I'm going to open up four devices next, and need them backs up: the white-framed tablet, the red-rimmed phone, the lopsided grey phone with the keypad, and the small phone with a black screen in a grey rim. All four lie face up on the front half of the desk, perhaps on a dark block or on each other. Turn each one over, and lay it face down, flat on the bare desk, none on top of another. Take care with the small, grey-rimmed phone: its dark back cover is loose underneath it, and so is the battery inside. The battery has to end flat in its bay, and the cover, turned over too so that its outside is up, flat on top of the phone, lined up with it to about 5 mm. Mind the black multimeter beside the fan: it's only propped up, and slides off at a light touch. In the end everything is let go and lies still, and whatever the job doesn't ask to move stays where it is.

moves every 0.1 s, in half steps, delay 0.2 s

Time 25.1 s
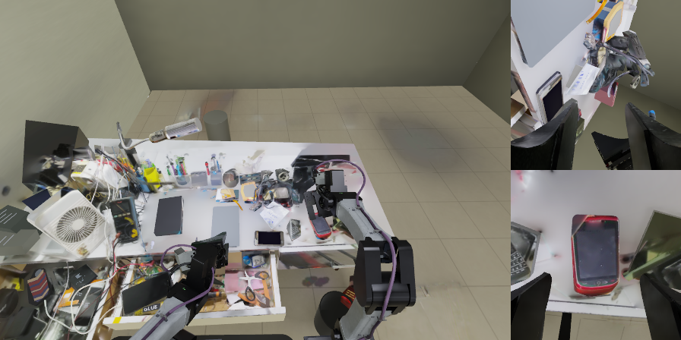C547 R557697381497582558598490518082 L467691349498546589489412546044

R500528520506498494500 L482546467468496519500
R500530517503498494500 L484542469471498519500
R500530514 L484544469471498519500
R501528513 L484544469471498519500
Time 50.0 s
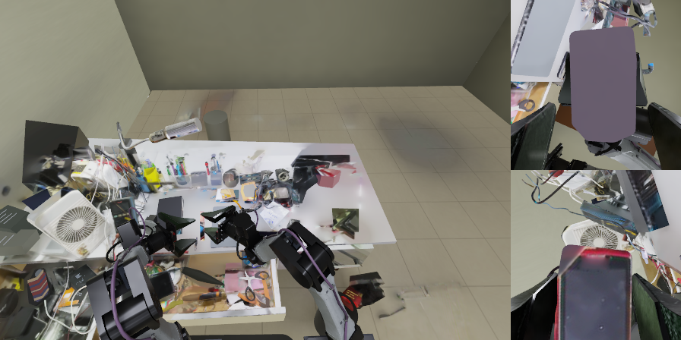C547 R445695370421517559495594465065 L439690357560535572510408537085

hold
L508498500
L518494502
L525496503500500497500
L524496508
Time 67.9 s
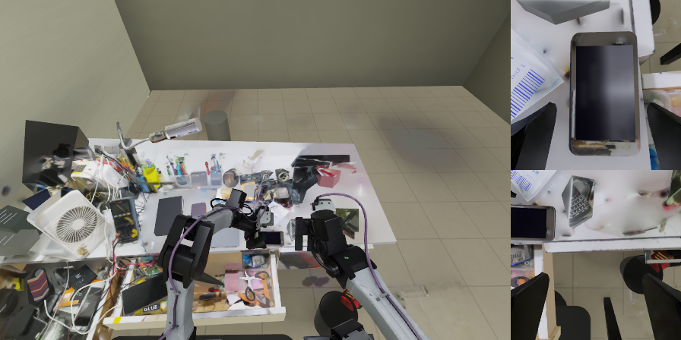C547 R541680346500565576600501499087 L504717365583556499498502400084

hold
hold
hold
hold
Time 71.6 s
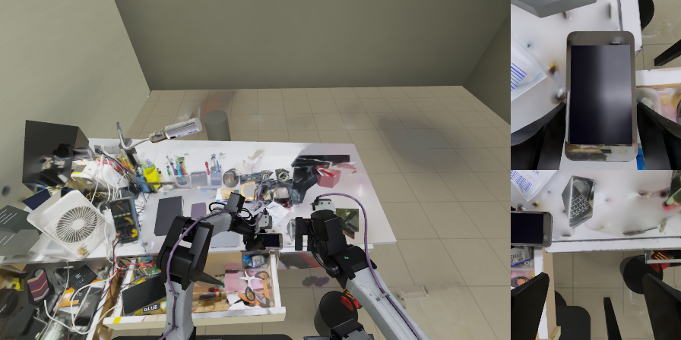C547 R541680346500565576600501499087 L503718361583556499499500400063

L511392500481476471490
L510396504479474467490
L507396507480472461490
L507390510481472460490
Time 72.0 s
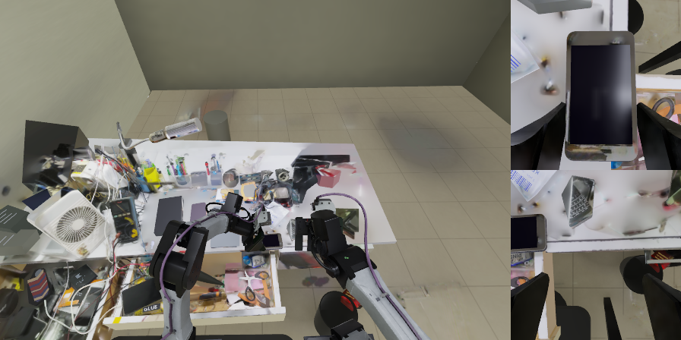C547 R541680346500565576600501499087 L502714358584555502511487401063

L508386514483472459490
R480506505497502511500 L508382517485474459490
R460510513495502524500 L505384517487474457490
R447512517493504539500 L502384517485476459490
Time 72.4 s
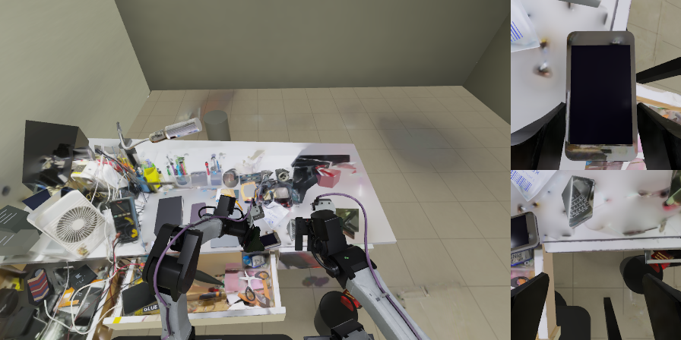C547 R541680347499565576600502499087 L499711356587549509527467410063

R443508521493506548500 L501384516487476460490
R443502521496508554500 L500384517488476459490
R443502521495510555500 L500386514490476460490
R446504521493510556500 L497386514490476460490
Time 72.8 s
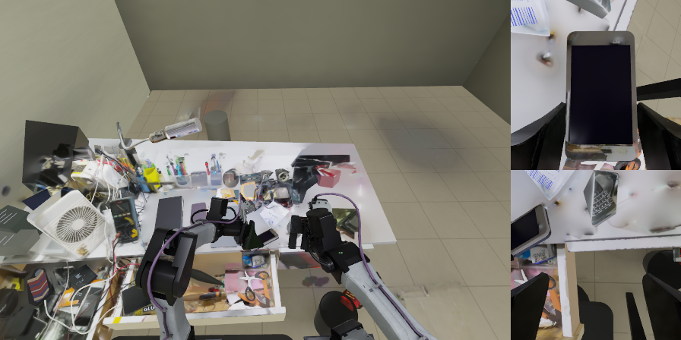C547 R534684348490567573599517498087 L497708356589542517539448424063

R447510520492510558500 L495386518491476462490
R447514517490510556500 L494386517491476462490
R446518516489508558500 L491388517492476463490
R447516517489508558500 L488392514491476464490
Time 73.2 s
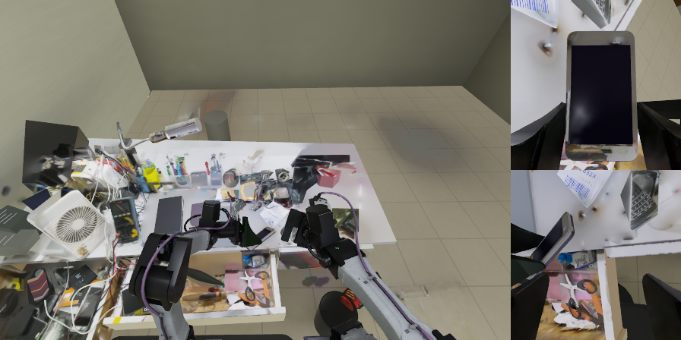C547 R526684351477565572591541492087 L495705356589536527545431443063

R447512517489508558500 L485394517492476466490
R447510517492508558500 L484396518494474467490
R446506519492508558500 L481400518494474470490
R447506520492510558500 L478404518492472472490
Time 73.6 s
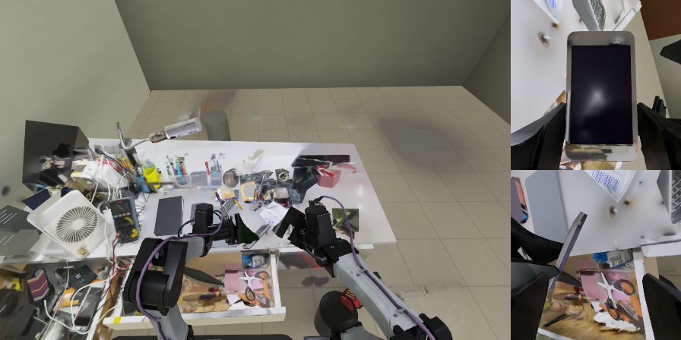C547 R518687354463562570577562485087 L492701356588531535544417465063

R449502522492510558500 L476408521494470473490
R447500520493508559500 L476412521494470473490
R447500520493508559500 L476418521494470473490
R446498519493508559500 L474420522494470473490
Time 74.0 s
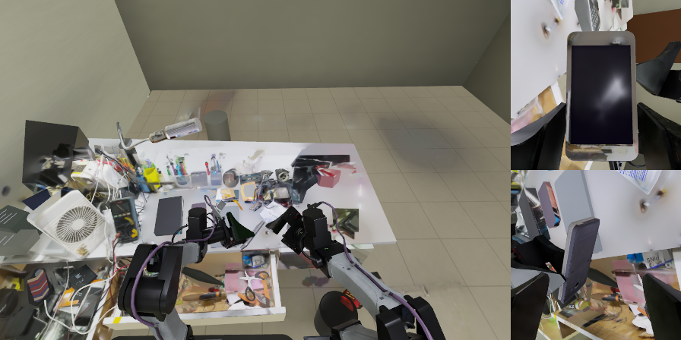C547 R511690356452555569558579477087 L488698355585530544539409487063

R444494517496506559500 L473422521495468474490
R444488517497506561500 L471422522495468474490
R447486517497508561500 L473424521495468474490
R449484516497508561500 L471424522496468476490
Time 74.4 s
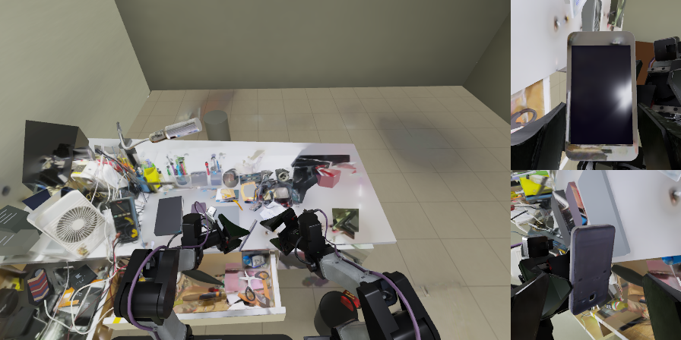C547 R504694359443545569534589470087 L484698355579532552530405511063

R453480515499506557500 L474426522499472479490
R464476512500506547500 L478426524505478482490
R470472509502504534500 L481426524510482485490
R476474507504504524500 L483430519513486488490
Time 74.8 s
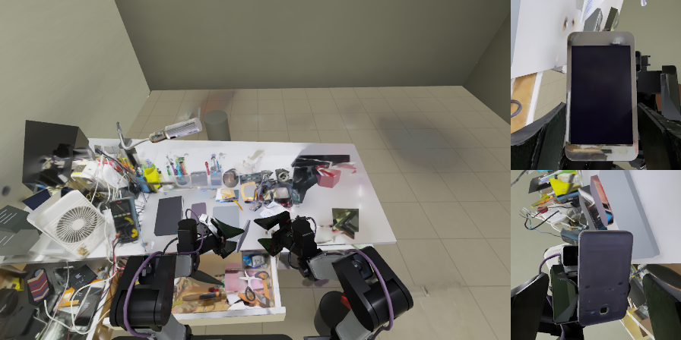C547 R496696362437534570510593464087 L480698355573534559519407531063

R480484505502504517500 L484430518516488490490
R484494507501504513500 L484430518519490493490
R487496512501506510500 L485432517519492493490
R487496515503506509500 L486436514517492492490
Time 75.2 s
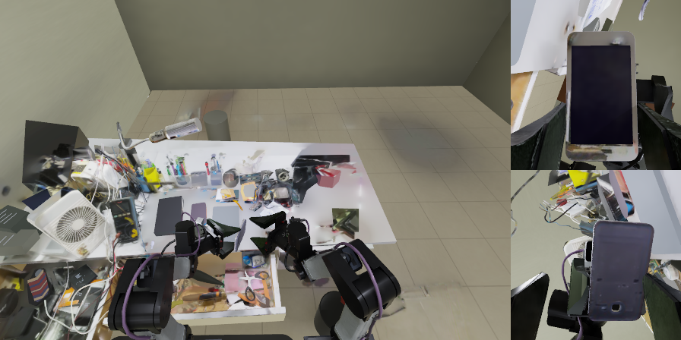C547 R491694362433526569499593465087 L478698355570536562512409539063

R488492517503506509500 L487438512516492493490
R493488518504506507500 L491438514518494496490
R498484518506508506500 L495434515523498498490
R500486517504506504500 L497434514523500498490
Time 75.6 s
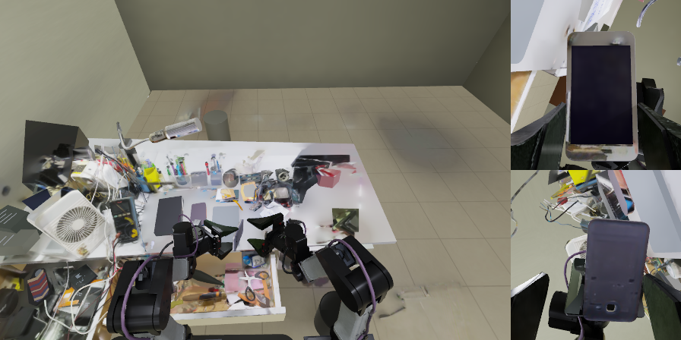C547 R488695361432525569497593463087 L476698355568536564508410543063

R501490516506506503500 L497434514523500498490
R501490516504506502500 L497434514523500498490
R501492513504504502500 L498440513523500498490
R501494507 L500454511518502499490
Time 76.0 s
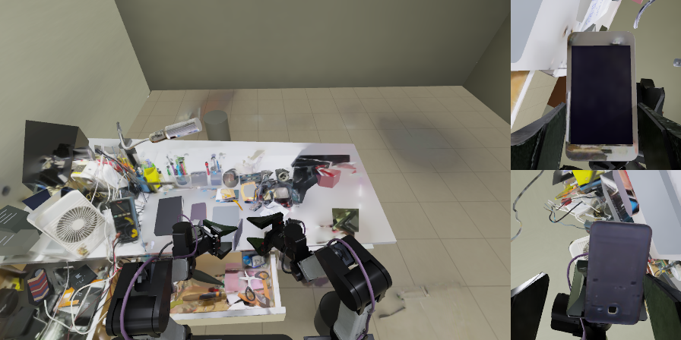C547 R488695362433523570495593464087 L476697356567535565507410542063

R500498503 L501468510514502500490
L501476510511502500490
L501480507510502499490
L501486504507502499490
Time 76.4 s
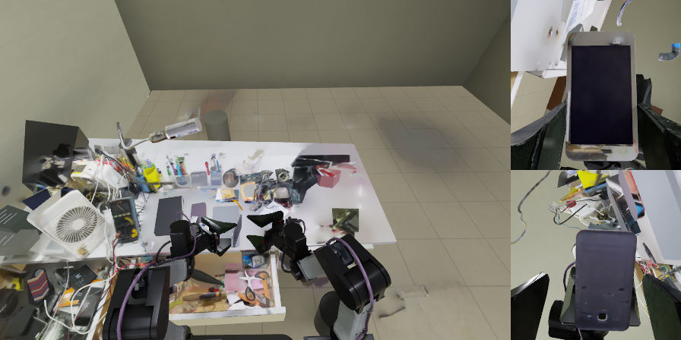C547 R488693364433522571494594466087 L475692357567532567506407537063

L503492500
hold
hold
hold
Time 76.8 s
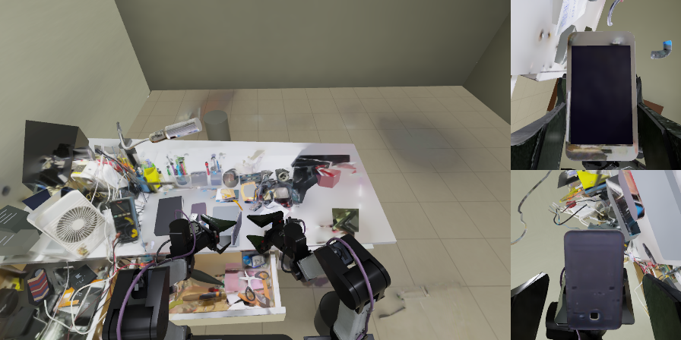C547 R488694364434522571494594466087 L475690358567529568506406534063

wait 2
R487496501
R474492505503500500500
R463492508
R464498509503502500500
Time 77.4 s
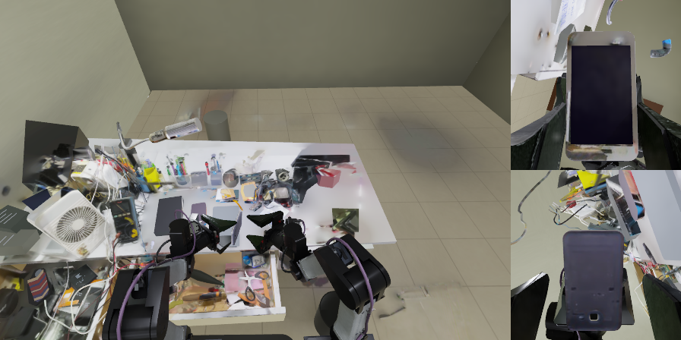C547 R487693364433521571494594466087 L475690357568529568506406534063

R474504508
R480504508
R483500508
R483494508
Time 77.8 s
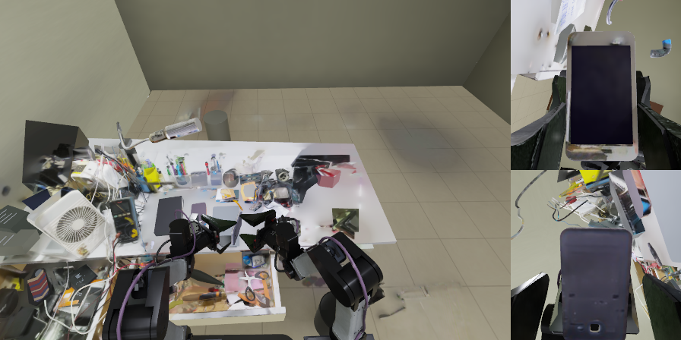C547 R481693364433520571494594467087 L475690357568529568506406534063

R487498507
R490500507
R491504505
R494504503
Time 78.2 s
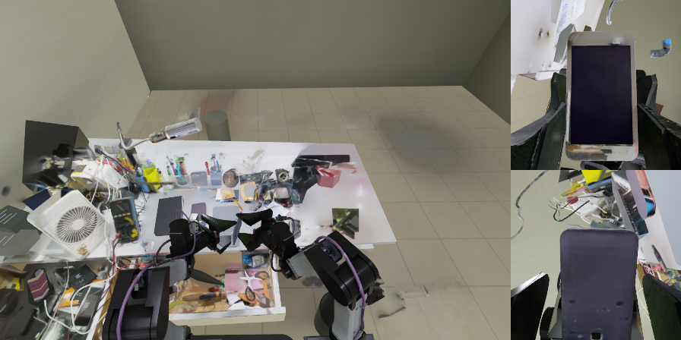C547 R478692365433519572494595469087 L475690357568529568506406534063

R497504503
R501504501
R504504502
R504504502499500499460
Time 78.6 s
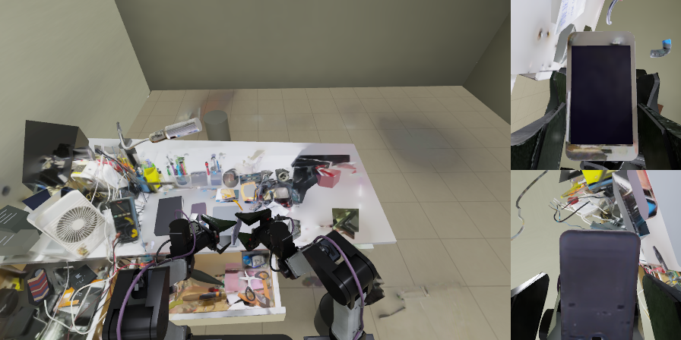C547 R478692365433519572493595469087 L475690357568529568506406534063

R504504502499500499460
R503504500499500499460
R503500500500500500460 L500506500
R503500500500500500460 L500506500
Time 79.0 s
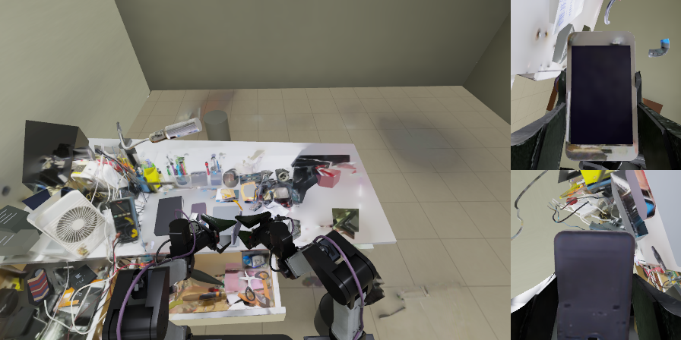C547 R478692365433520572494595468063 L476690358568528568506406533063

R503502500500500500460 L500506500
L500506500
L497504500
L497504500
L500504500
L500504500
L500504500
L499504499
L500504500
L500504500
L500504500
L500504500
L500504500
L500504500
L500504500
hold
L499504499
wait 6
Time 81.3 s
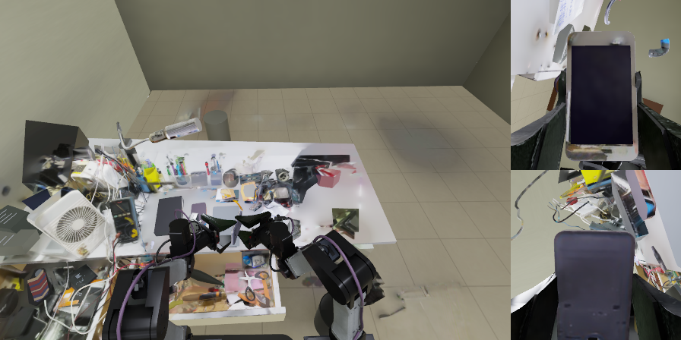C547 R478693365433519572494595468063 L476690358568528568506406533063

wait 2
L500502500499500501523
L500502500499500501523
L500502500500500500521
R498494504
R498490504
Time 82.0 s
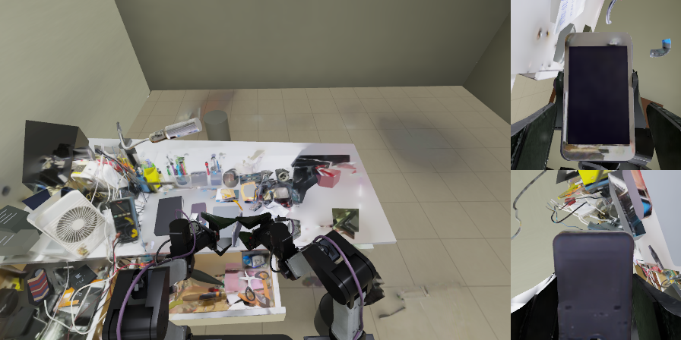C547 R478694365433521572494594467063 L476690357568529568506406534084

R497490503
R497490503
R514490500503500500490 L477502505
R530490499503500497490 L455502507
R555490491505496485490 L429502510
R573490483506494475490 L419502508500504503500
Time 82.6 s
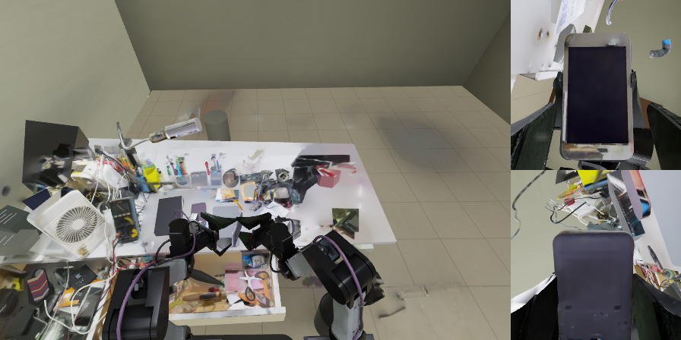C547 R478694365434521572494594467063 L474690358567529568505406534084

R558482480508490476490 L443502499499508501500
R553486474506486469490 L456504489499512501500
R554504467501482458490 L464508482497514500500
R569516465498482449490 L473508484496512498500
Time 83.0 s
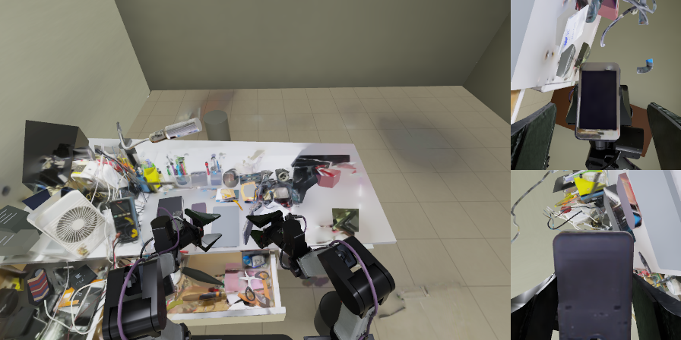C547 R489692366436524573502596470063 L461689362564529571505406533084

R577520465498482443490 L488506487499510499500
R577530471497480442490 L506506486499510499500
R575532478496480440490 L507504487499508499500
R572524489498478443490 L506504489497508497500
